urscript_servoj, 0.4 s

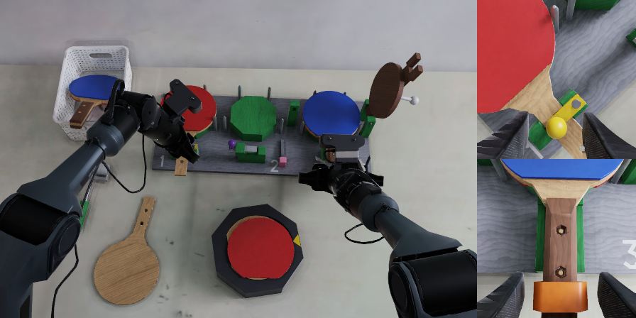R joints 13 111 -57 -40 11 50, 436 -233 56, 56 0 -83, 0 -100 0, 57. L joints -20 132 -106 -11 52 30, 486 94 83, 27 -24 -93, -70 -71 -2, 45. Camera -2 -50 946, 46 2 -89, 4 -100 0
servoj([0.2291, 1.9332, -1.0030, -0.6976, 0.1959, 0.8735]) # right
rq_move(110) # right
servoj([-0.3415, 2.2975, -1.8452, -0.1902, 0.9092, 0.5255]) # left
rq_move(141) # left

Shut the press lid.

servoj([0.2325, 1.8894, -0.9815, -0.6383, 0.2094, 0.8169]) # right
rq_move(108) # right
rq_move(138) # left
